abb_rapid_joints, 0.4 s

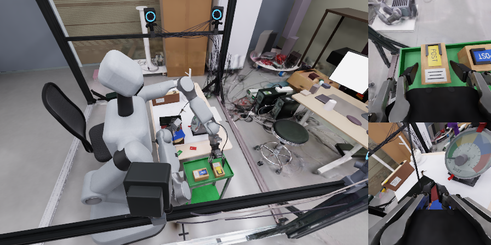R joints -29 72 -53 119 74 -11 51, 311 263 134, 48 74 -47, 60 -67 -44, 16. L joints 149 81 -71 -71 -84 -1 26, 509 -116 -7, 1 -61 -79, -100 -2 0, 77. Camera 126 -650 1070, 17 68 -71, 97 -23 1
T_ROB_R: MoveAbsJ [-29.3,72.2,-53.4,118.8,74.3,-11.4,50.5], vmax, fine, tool0;
T_ROB_R: g_MoveTo 16.2;
T_ROB_L: MoveAbsJ [149.4,81.0,-70.7,-70.7,-84.1,-0.8,26.4], vmax, fine, tool0;
T_ROB_L: g_MoveTo 77.3;

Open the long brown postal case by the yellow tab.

T_ROB_R: MoveAbsJ [-24.2,72.5,-62.3,115.0,63.4,-16.7,44.6], vmax, fine, tool0;
T_ROB_R: g_MoveTo 5.8;
T_ROB_L: MoveAbsJ [143.1,76.7,-71.1,-78.1,-85.6,1.6,26.2], vmax, fine, tool0;
T_ROB_L: g_MoveTo 77.9;
